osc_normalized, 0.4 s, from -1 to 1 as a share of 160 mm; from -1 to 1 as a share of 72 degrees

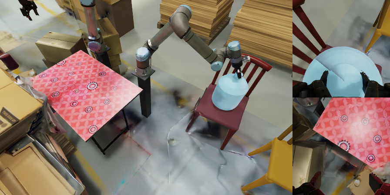R 383 -509 453, 1 -1 -100, 87 50 0, 87. L -372 1029 89, -22 42 -88, 89 46 -1, 60. Camera 836 1053 1059, -46 -40 -79, -62 78 -4

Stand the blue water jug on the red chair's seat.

[0.000, 0.000, 0.000, 0.000, 0.000, 0.000, -0.99, -0.001, 0.001, -0.067, 0.000, 0.000, 0.000, 0.49]
